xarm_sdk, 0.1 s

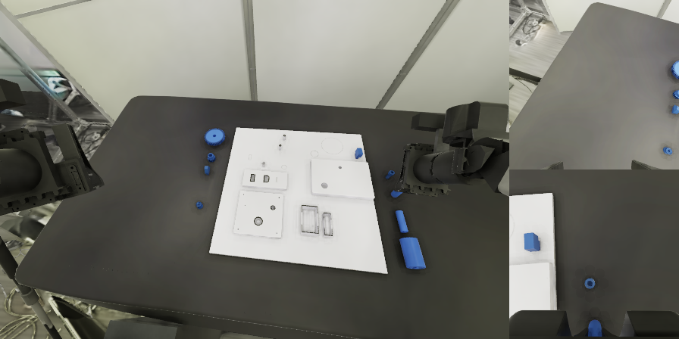R 378 -297 44, 49 -6 -87, -12 -99 0, 13. L 263 342 199, 60 25 -76, 37 -93 -1, 74. Camera 123 10 512, 53 8 -84, 8 -100 -4
right.set_servo_cartesian([377.9, -296.7, 44.4, 179.8, -29.9, -6.9])
right.set_gripper_position(147)
left.set_servo_cartesian([262.6, 341.6, 198.5, -179.1, -40.8, 21.2])
left.set_gripper_position(850)

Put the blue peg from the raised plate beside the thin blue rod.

right.set_servo_cartesian([378.5, -299.5, 38.3, 179.9, -29.9, -7.4])
right.set_gripper_position(0)
left.set_servo_cartesian([238.9, 349.5, 196.7, -179.3, -39.8, 22.3])
